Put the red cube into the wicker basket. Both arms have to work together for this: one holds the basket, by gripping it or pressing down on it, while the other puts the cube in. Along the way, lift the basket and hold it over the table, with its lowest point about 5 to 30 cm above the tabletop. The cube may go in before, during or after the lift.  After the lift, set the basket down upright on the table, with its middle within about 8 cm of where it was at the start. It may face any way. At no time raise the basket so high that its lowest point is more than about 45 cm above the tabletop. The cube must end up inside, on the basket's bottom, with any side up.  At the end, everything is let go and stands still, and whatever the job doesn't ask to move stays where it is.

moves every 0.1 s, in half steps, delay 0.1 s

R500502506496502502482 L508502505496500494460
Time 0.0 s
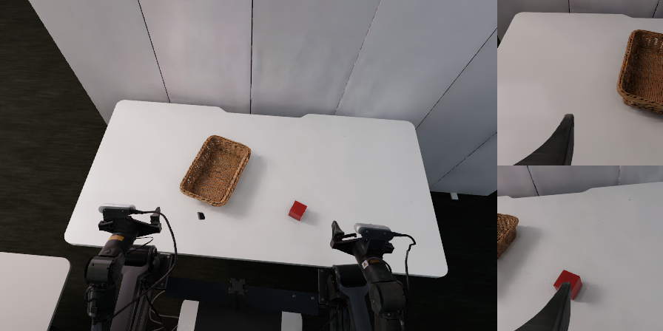C560 R578708325495550586599514498100 L425710335502552585600500497100

R501504512492502507482 L515506513491502489460
R498508526483504511491 L530512526480502479473
R499508536477508516500 L543516537474502470492
R497508544475510514500 L551518542471500462500
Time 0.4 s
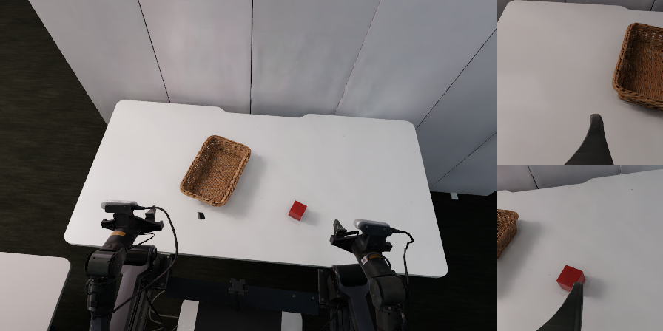C560 R577711328493558581598519494082 L428713338508560580600492497059

R496506548475512514500 L551518544471498460500
R492510551477512512500 L547518545471494460500
R490512551477512512500 L545520543469490462500
R486516551479512508500 L543522541469488462500
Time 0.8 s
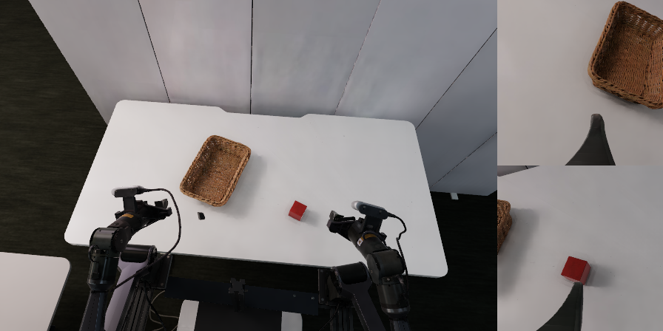C560 R576714335493571570596525484082 L435717344519571568596472503059

R484518551479512508500 L543522541469488462500
R478522552478512506500 L541522543471484464500
R478524550480514503500 L539522543471484464500
R474528548480514501500 L533524544471480466500
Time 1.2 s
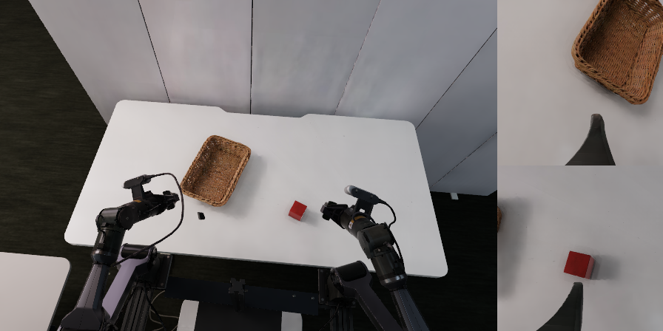C560 R572719342494581559593526474082 L441723350529579554588456517059

R472532548482512499500 L533526542472480468500
R467536547482512497500 L529528542472476470500
R465540543484512497500 L527530542470472470500
R463544539484512497500 L525532542470472472500
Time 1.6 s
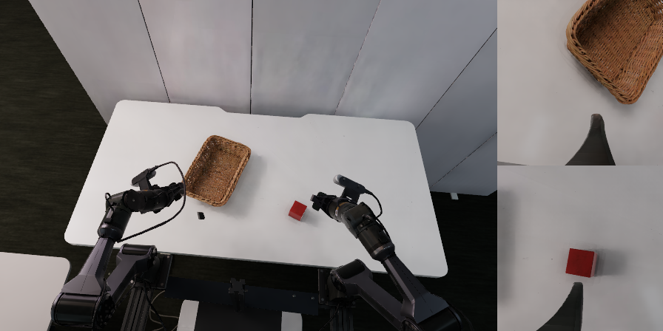C560 R567727348499588548591521464082 L446730355536583543577448536059

R461546537486510495500 L525534540470472474500
R458550533485510493500 L521538539470470476500
R458552531487508493500 L519542539470468478500
R458558527487508491500 L517544535470468480500
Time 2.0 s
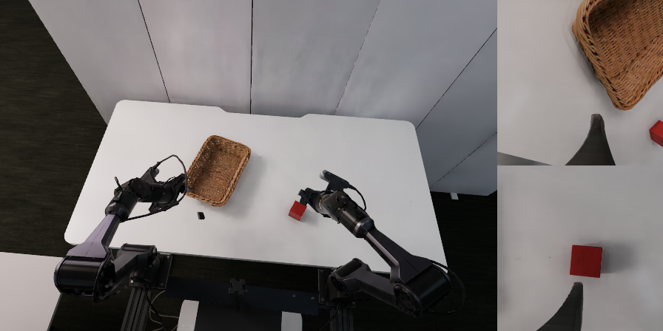C560 R561737352505593536589512457082 L449738359541586532563449558059

R458558523489508491500 L517546533470468480500
R469538516493506492500 L512528525481476487500
R473534512496504494500 L510526523483478489500
R475534510498504494500 L508526521485480491500
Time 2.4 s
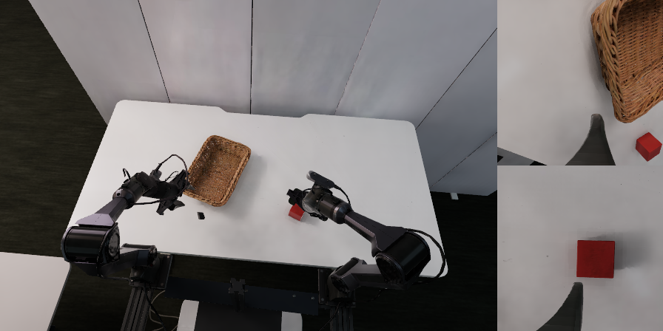C560 R555745354510595529588505452082 L451745362543587525550454573059

R475536510497502492500 L507528519485480491500
R479528510498502494500 L507522517487484493500
R483522509 L505518514490486495500
R486518507500500496500 L505514512492488495500
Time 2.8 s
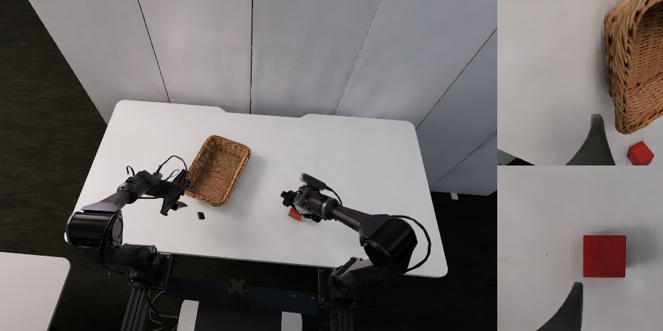C560 R552751354514596526587501450082 L451750363543587522542459581059

R488516507 L505512512492490495500
R490514505500500496500 L505510512494490496500
R490514505 L505510512494490496500
R488514505500500496500 L505510512494490496500
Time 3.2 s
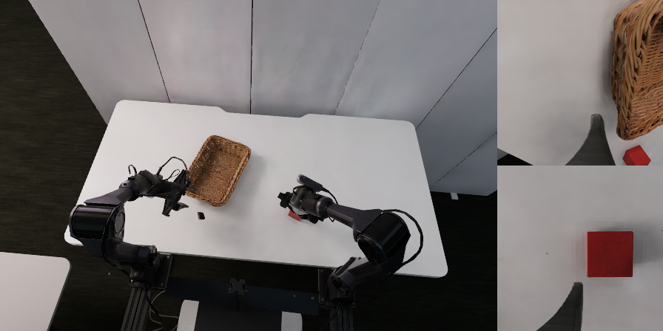C560 R551754354515596525586499450082 L451752363544588520538462584059

R488512507 L505510512494492496500
R492506507 L505504512498494496500
R496502506 L505500510
R498498506 L503498510
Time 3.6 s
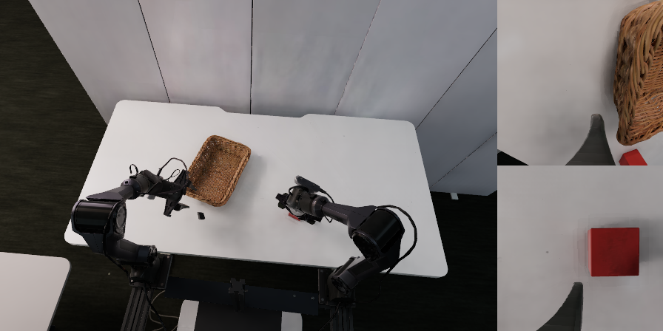C560 R550756354516596524586498449082 L452754364544588519534464587059

R498498506 L503498508
R498498506 L503500508
R498498506 L503500508
R498500504 L500498506
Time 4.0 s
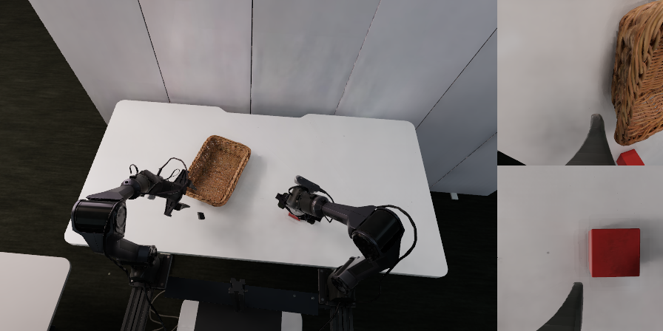C560 R549755354516596525586498449082 L452754364544588519534464587059

L500498506
hold
hold
hold
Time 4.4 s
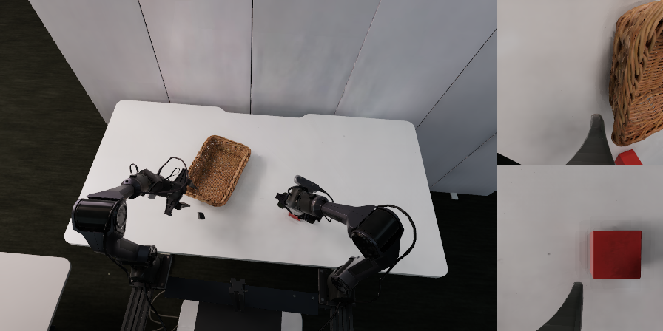C560 R549756355517595525586498450082 L452754365545587520534463587059

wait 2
R501518508 L514514503500496500500
R501538516500498498500 L527530508500490500500
R506562524 L539550513500490500500
R512576525500498500500 L541564511498490502500
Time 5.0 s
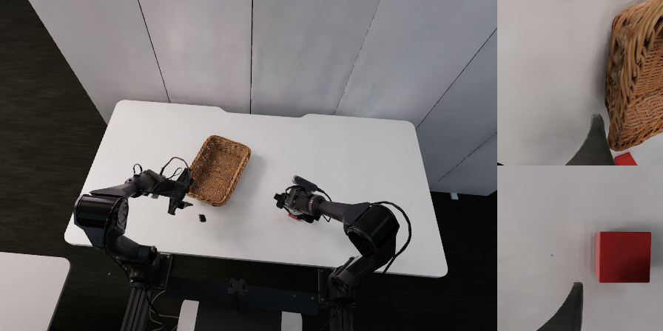C560 R548760357516595526587498451082 L455757367544587522530462588059

R515566517 L533556506498492502500
R517560513 L524552504
R519558511 L522550502
R519548507 L518542499498502500485
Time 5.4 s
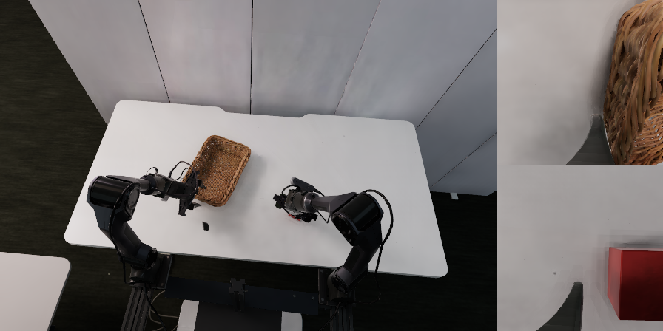C560 R549771361515595527588500452082 L460766370542588524527463589059

R516536503 L514530497498502500485
R514520497498502498460 L508516497498502500460
R514510495498502498460 L506506498500502500460
R514506493496502498460 L504502498500502500470
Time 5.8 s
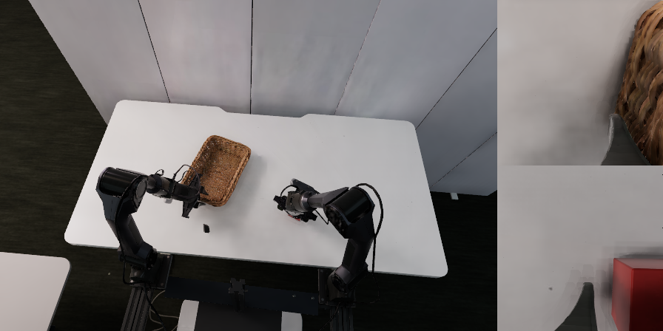C560 R550775362515595527588500453049 L461770370542588522528464589013

R512504493496502498460 L504500498500500500488
R512504493498502498460 L504498498500500498489
R512504493498502498460 L504498496500500498489
R512504493 L504500496
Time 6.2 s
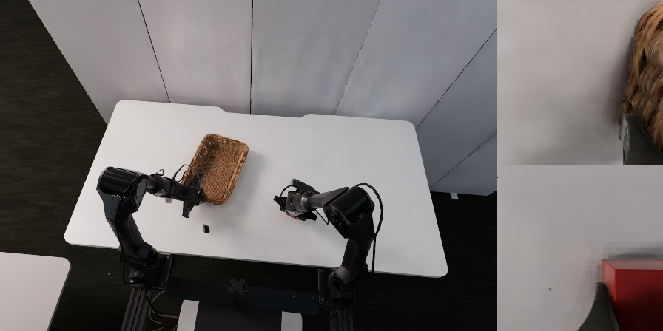C560 R550775362515595527588500453049 L461770370542588523527464589012

R511490491 L504494496
R509474491 L504488496
R502446496500496498490 L502478496
R496420502502490500490 L502466498
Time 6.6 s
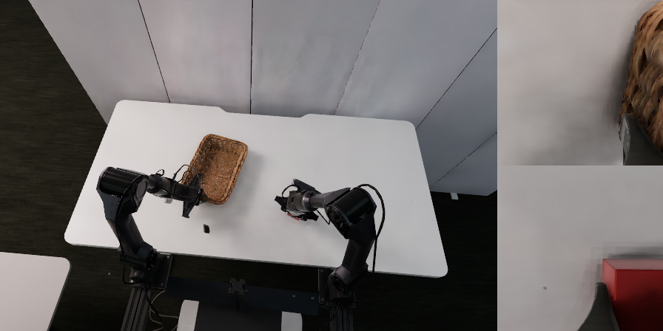C560 R551772361515595526588499453049 L461770370541588522527465590012

R490418507504488500490 L504464500
R477416516506486502490 L504460504
R467416520506486502490 L506456506
R459414521506484502490 L507452510
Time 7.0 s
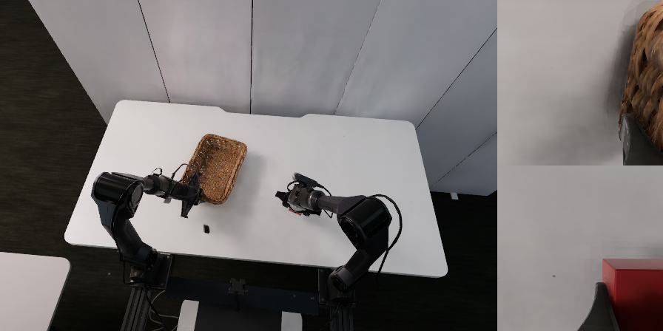C560 R549760363514595528591500458049 L461765369541589522526466590012

R457412521506484502490 L507450508
R457410521506484502490 L507450508
R457412519506484502490 L505450508
R457412517506484504490 L505450508
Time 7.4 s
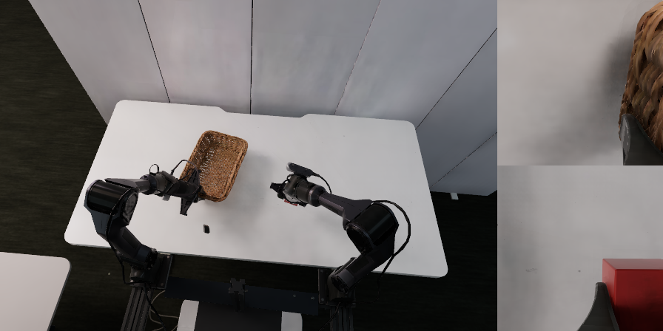C560 R543748367511594531594501465049 L461759369542588521527466590012

R461418515506484504490 L505450508
R465426515504486504490 L503454510
R471436512504488502490 L503460510
R477450508504492502490 L503468510
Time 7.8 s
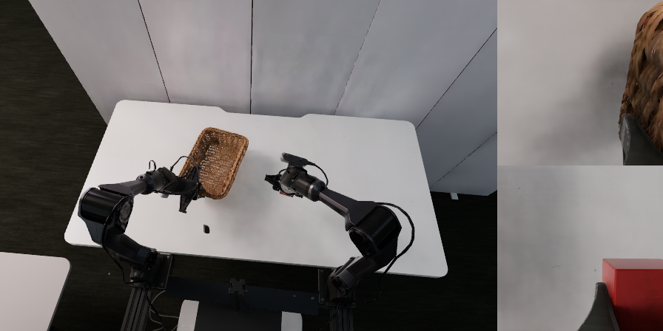C560 R538738370508594533596502472049 L462754369542588521527466590012

R473444508504490502490 L501462510506502500490
R467432513506488504490 L501454512506502500490
R471444508506490504490 L501460512506502500490
R480464503504492502490 L501472512506500502490
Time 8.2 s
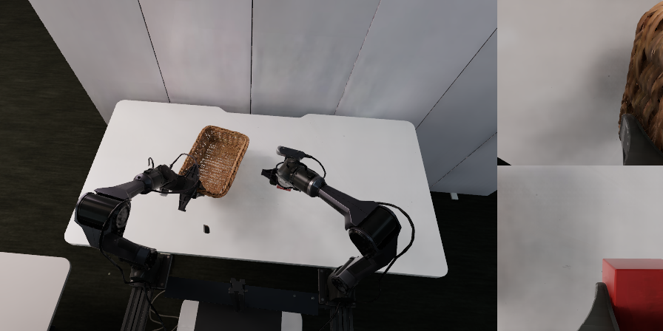C560 R535731372506593535597502476049 L462750368543588520528466590012

R490480499 L501482512506500502490
R492482499 L501482512508500499490
R492484499 L501482514508500499490
R490484499 L501482514508500499490
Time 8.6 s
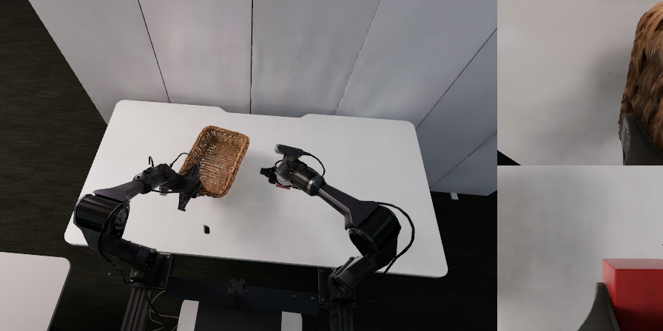C560 R535730372507593535597502477049 L462749368542589519528467590012

R492486499 L501486512506500500490
R496488500 L499492508
R498492500 L498496504
hold
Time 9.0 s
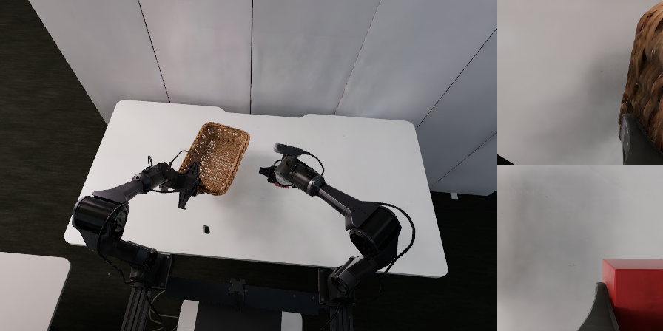C560 R534729372505593536597503478049 L462748369543588521528465589012

hold
hold
hold
R483500509502494502490 L491500481
R467500519504486502490 L481500459
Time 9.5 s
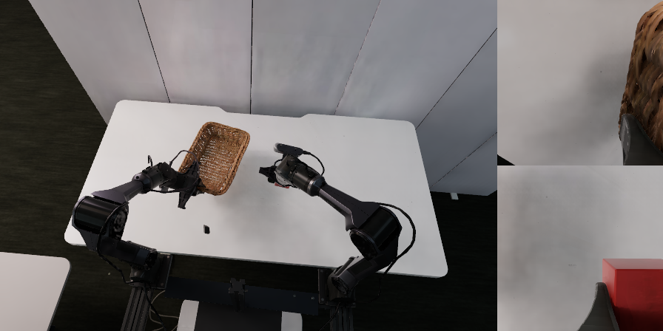C560 R533728372505593536598503478049 L462747369543588522528464589012

R444502532508476501490 L474504446
R425506542510468501490 L471510440
R431508537510470501490 L478510449
R429506539512468501490 L487510465
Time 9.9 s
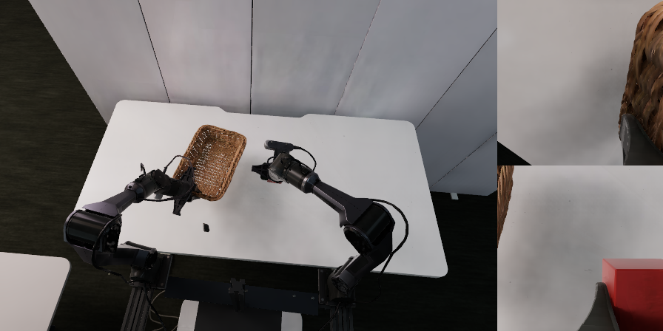C560 R524728377499591540600505492049 L458747362543587523528463589012

R425506544512466501490 L495508480
R433506541510470501490 L497508488
R429506543512468501490 L497508490
R425506544512466501490 L497508490
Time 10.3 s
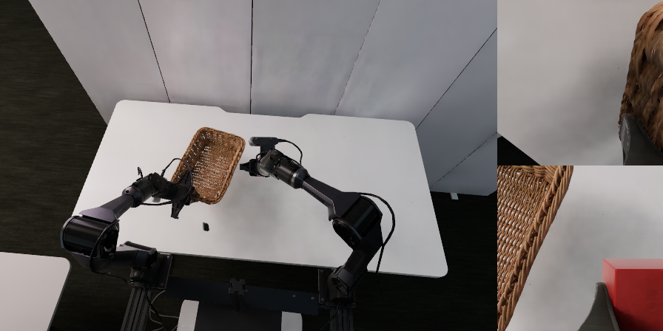C560 R514728383491589544599505509049 L458746361543587523528463589012

R431506537510470501490 L497508490
R427506538510468501490 L497506490
R423504540512466503490 L498504494
R429504537510470503490 L500502496
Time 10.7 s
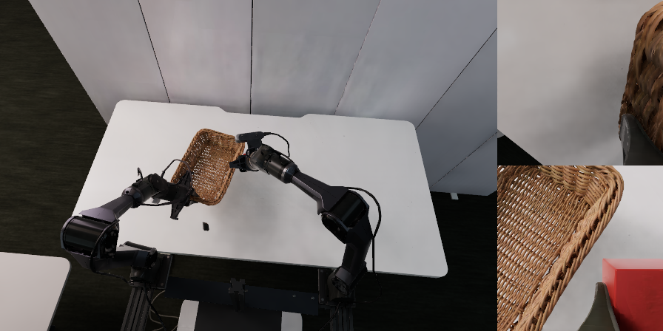C560 R503729389483587547596504527049 L458747359543588522528464589012

R427504540510468503490
R421504542512466503490
R431504537512470503490
R429504539512470503490
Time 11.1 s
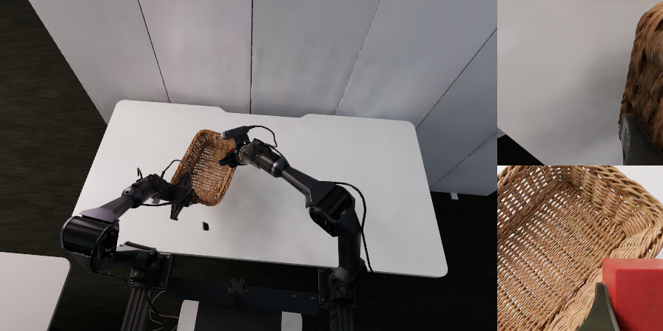C560 R491729395474584547590503544049 L457747359543588522528464589012

R425504542512468503490
R431502539510470503490
R437522537506472500490
R441542537502474496490
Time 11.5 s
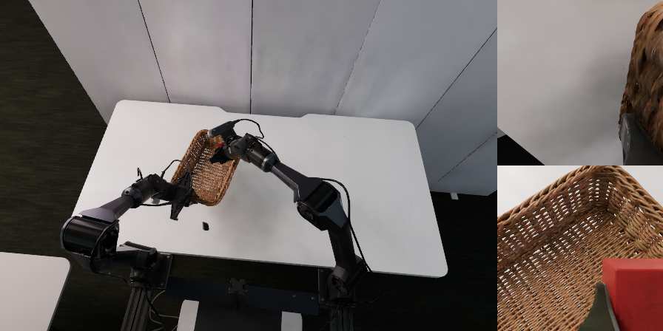C560 R479730400465582546581502559049 L457747359543588522528464589012

R456548531498478494490
R470566522491484489490
R477576520487488487490
R485572517487492487490
